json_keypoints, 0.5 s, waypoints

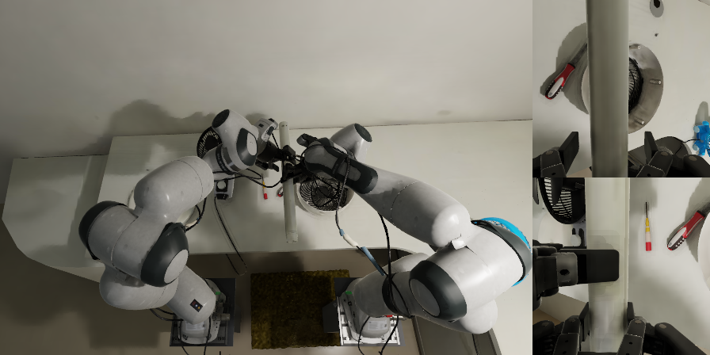R 371 -20 274, -1 57 -82, 2 -82 -57, 40. L 429 -16 282, 1 -57 -82, 3 -82 57, 72. Camera -136 37 1275, 46 2 -89, 0 -100 -2
{"right": {"points": [372.2, -89.1, 371.8, 370.2, 4.2, 290.7, 371.1, -44.6, 256.4]}, "left": {"points": [427.5, 52.3, 380.7, 430.5, -54.0, 308.6, 428.0, 21.2, 256.0]}}

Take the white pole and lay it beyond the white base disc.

{"right": {"points": [372.2, -88.9, 371.9, 370.5, -12.0, 279.3, 370.8, -28.4, 267.8]}, "left": {"points": [428.7, 47.0, 373.5, 431.1, -36.9, 285.8, 430.4, -6.5, 264.5]}}
